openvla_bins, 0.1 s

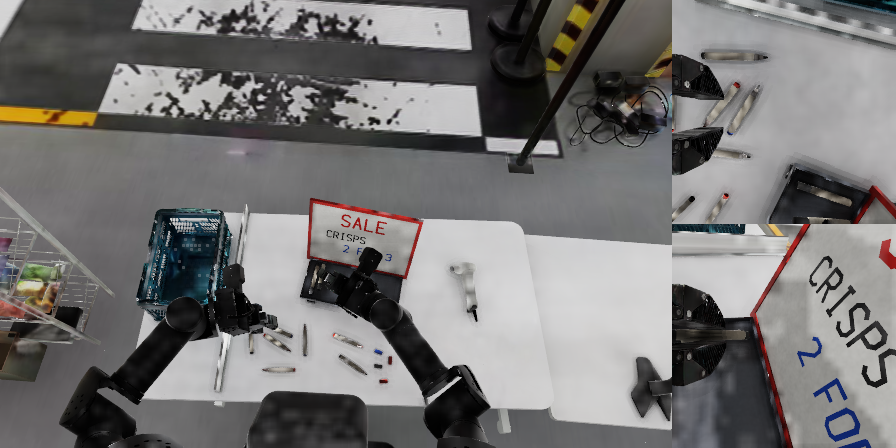R -35 152 1397, -41 -14 90, 75 52 42, 10. L -194 285 1293, 24 35 91, 95 -28 -15, 29. Camera 1380, 2 -48 -88

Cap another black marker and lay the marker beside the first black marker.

127 131 131 128 128 128 15 117 133 138 114 119 136 79
